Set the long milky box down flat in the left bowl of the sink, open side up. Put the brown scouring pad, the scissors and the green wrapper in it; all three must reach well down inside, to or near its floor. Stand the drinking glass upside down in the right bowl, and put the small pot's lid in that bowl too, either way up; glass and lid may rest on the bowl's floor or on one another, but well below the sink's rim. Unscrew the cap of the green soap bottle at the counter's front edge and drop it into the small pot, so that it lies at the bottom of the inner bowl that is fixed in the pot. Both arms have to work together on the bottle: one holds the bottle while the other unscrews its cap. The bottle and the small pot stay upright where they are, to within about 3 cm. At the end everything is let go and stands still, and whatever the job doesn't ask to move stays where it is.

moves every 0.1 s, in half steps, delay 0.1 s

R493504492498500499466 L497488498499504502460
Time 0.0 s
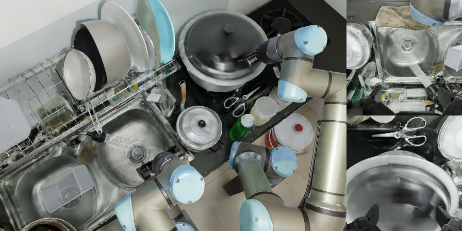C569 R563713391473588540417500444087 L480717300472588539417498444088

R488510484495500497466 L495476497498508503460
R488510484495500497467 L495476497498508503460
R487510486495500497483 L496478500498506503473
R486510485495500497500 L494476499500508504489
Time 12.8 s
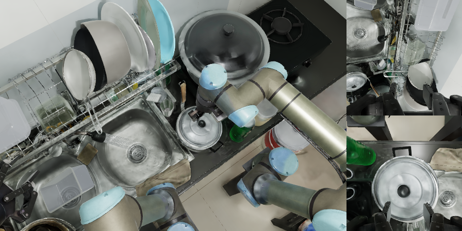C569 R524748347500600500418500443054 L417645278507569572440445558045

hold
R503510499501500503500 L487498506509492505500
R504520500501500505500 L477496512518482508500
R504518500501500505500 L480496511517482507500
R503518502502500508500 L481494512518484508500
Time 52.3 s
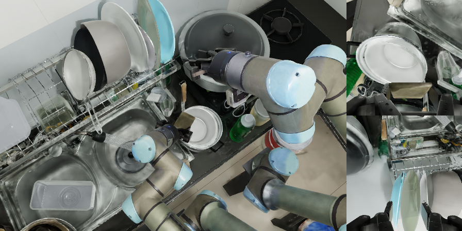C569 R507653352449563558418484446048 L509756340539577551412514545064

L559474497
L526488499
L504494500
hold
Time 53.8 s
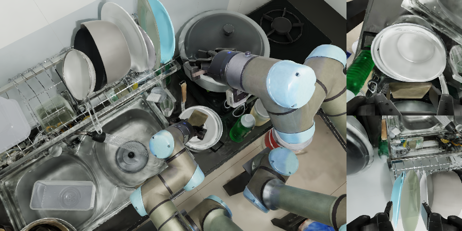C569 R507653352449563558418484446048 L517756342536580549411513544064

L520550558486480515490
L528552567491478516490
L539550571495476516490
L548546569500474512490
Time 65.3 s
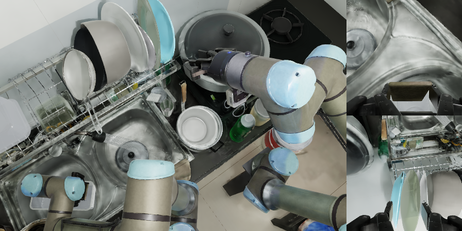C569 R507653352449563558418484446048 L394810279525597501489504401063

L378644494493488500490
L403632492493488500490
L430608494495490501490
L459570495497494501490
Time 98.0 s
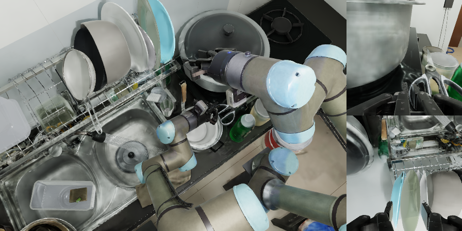C569 R507653352449563558418484446048 L542768367569547555564496423010

L467440474506500506490
L467436465506500506490
L471432458507502504490
L476434454509502505490
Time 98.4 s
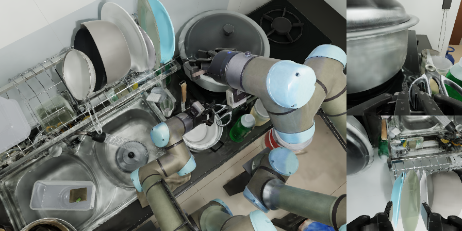C569 R507653352449563558418484446048 L536755360568547557564501423010

L481436450509500505490
L486442448507500504490
L492448449507500504490
L498456455507500504490
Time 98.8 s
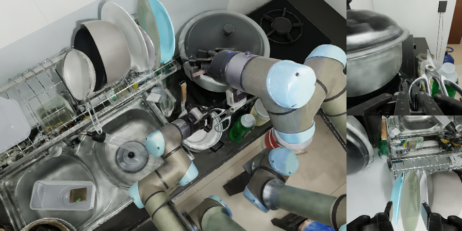C569 R507653352449563558418484446048 L533746352567546558563506423010

L503466460507498504490
L504476470
L502486480
L501494494
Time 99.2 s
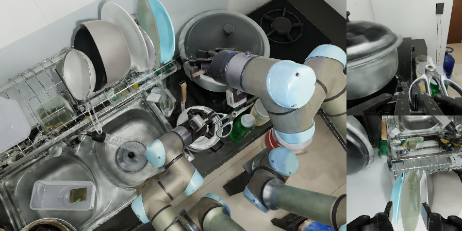C569 R507653352449563558418484446048 L534740345566545560564510424010

L500498500
L500500500
hold
hold
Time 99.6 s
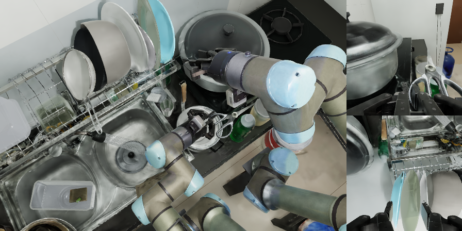C569 R507653352449563558418484446048 L534739345565545560564510424010

hold
hold
L483504502497496501490
L438514503489484507490
L371530499476468514490
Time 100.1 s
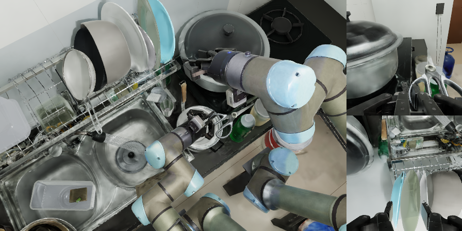C569 R507653352449563558418484446048 L532740345564547561565509425010

L308540484462450517490
L262546452451436518490
L239544411443424515490
L240538363437418512490
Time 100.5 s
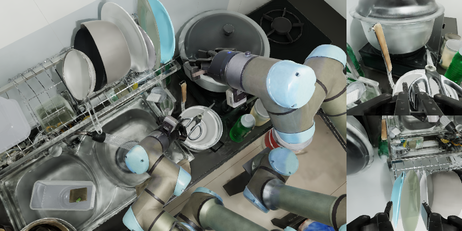C569 R507653352449563558418484446048 L496747339538568563586501448010

L263526323437416509490
L299514293439418506490
L347502286443424502490
L395494303453434498490
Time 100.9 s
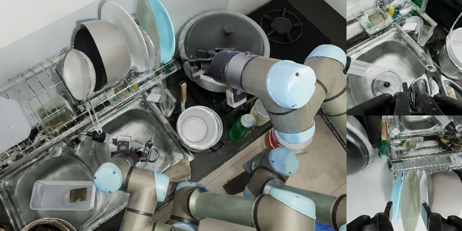C569 R507653352449563558418484446048 L455752307504591542600495500010

L435488342463448497490
L466490399477468496490
L487494455489486498490
L497498489
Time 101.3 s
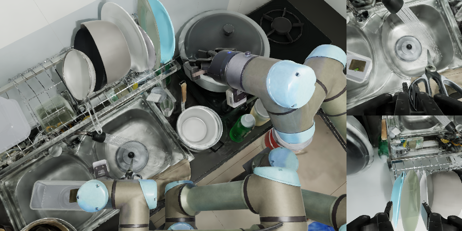C569 R507653352449563558418484446048 L443750280497598521595496531010

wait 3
L497502498
L486506496498496499490
L470512492497492501490
L453520489495486501490
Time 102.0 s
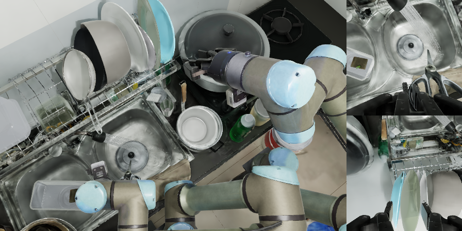C569 R507653352449563558418484446048 L441751280496598520595497532010

L439528485492484502490
L426536485490480501490
L415544483489476503490
L406552482488472505490
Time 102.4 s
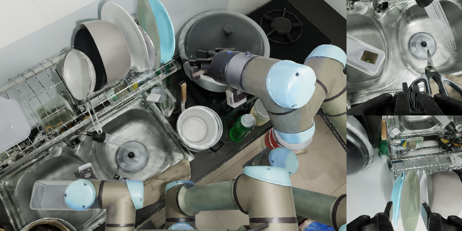C569 R507653352449563558418484446048 L429756277493599514590500543010

L400560481487468506490
L397568482489466507490
L396576484490464510490
L398582485489462512490
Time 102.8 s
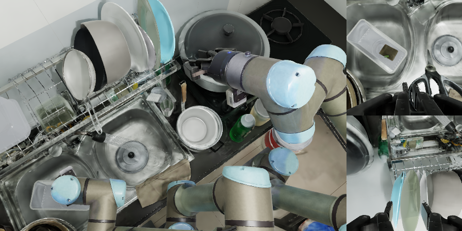C569 R507653352449563558418484446048 L411767273486599505579508560010

L400588488488460514490
L405592489489460515490
L410596492492458518490
L419598492493458519490
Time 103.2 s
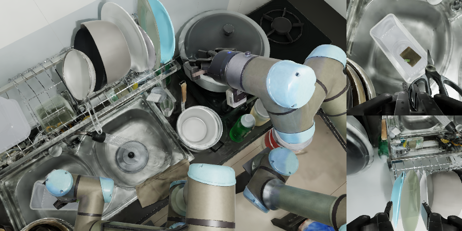C569 R507653352449563558418484446048 L392783271477597493560520577010

L429600496495458520490
L440598495495460520490
L451596497496460523490
L461592496498460524490
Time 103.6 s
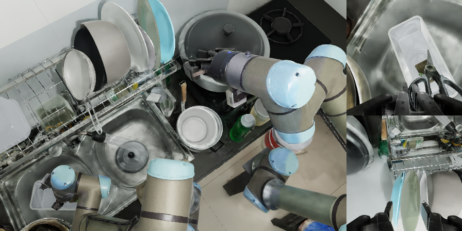C569 R507653352449563558418484446048 L378803270466592481531530590010

L470588496500462523490
L480582495502464524490
L488576497503468523490
L495568497503470523490
